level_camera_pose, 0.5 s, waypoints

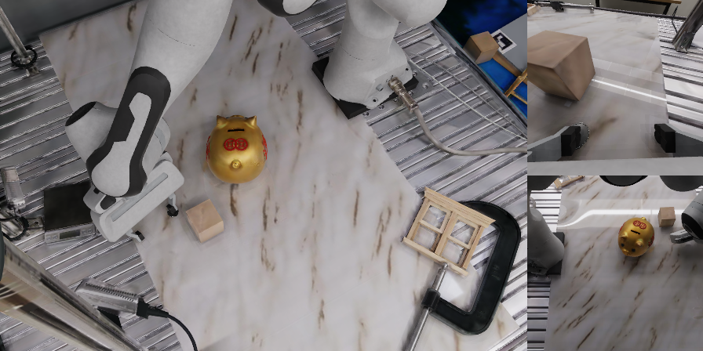R -195 968 363, 38 82 -42, -68 -5 -73, 78. Camera 985, 3 90 44, 100 -4 0
R451742341538582458432495427078

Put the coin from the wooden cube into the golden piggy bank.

R446743342541582460433498426078
